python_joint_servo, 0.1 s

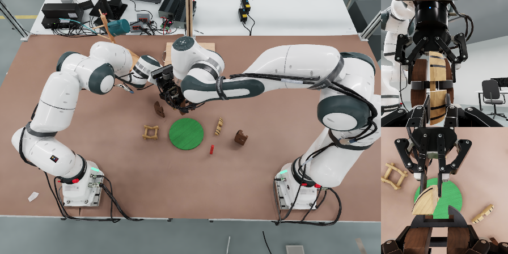R joints 60 8 3 -109 -1 117 34, 259 6 269, 0 0 -100, 51 -86 0, 83. L joints -31 54 1 -89 -76 56 142, 302 48 238, -83 -45 32, -48 88 -1, 24. Camera -281 -27 1123, 44 2 -90, 2 -100 -1
right.servo_j([1.053, 0.145, 0.061, -1.901, -0.015, 2.045, 0.592])
right.gripper.move(0.083)
left.servo_j([-0.546, 0.942, 0.025, -1.545, -1.329, 0.969, 2.471])
left.gripper.move(0.024)

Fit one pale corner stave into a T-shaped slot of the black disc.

right.servo_j([1.053, 0.145, 0.061, -1.901, -0.015, 2.045, 0.591])
right.gripper.move(0.044)
left.servo_j([-0.554, 0.932, 0.022, -1.559, -1.326, 0.979, 2.475])
left.gripper.move(0.000)
